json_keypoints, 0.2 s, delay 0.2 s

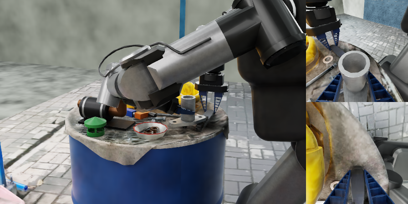R 246 -254 10, 0 0 -100, -99 -11 0, 29. L 267 -66 63, -57 -73 -38, -79 62 -1, 47. Camera -121 973 430, 42 -86 -29, -90 -44 0
{"right": {"points": [245.3, -254.1, 129.9, 269.8, -251.6, 9.9, 221.4, -257.0, 9.8]}, "left": {"points": [335.7, 21.5, 108.3, 241.0, -45.3, 62.6, 293.5, -86.6, 63.1]}}

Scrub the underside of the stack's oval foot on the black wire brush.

{"right": {"points": [245.3, -254.2, 129.9, 260.3, -252.6, 9.9, 231.0, -256.0, 9.8]}, "left": {"points": [338.0, 23.3, 121.2, 261.2, -57.5, 75.4, 278.8, -71.3, 75.7]}}
